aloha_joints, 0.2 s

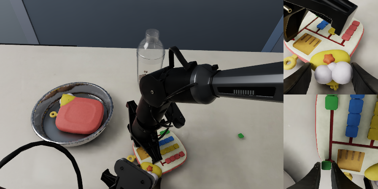R joints 51 115 -71 10 44 103, 264 5 41, 12 19 -97, -88 -44 -20, 13. L joints -82 121 -34 -61 -53 6, 175 -24 25, 74 -44 -51, -51 -86 1, 55. Camera 0 7 509, 68 -2 -73, 3 -100 4
[-1.434, 2.104, -0.585, -1.071, -0.922, 0.110, 0.55, 0.895, 2.001, -1.245, 0.169, 0.772, 1.794, 0.13]

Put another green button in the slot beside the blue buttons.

[-1.434, 2.104, -0.585, -1.071, -0.922, 0.110, 0.14, 0.897, 1.999, -1.224, 0.168, 0.756, 1.794, 0.00]
